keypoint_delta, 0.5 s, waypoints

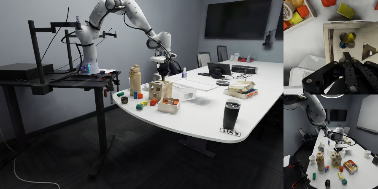R 169 319 1306, -1 100 0, -66 -1 75, 0. Camera 490, 0 32 95, 100 0 0

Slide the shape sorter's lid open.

R505520495508500497502500503
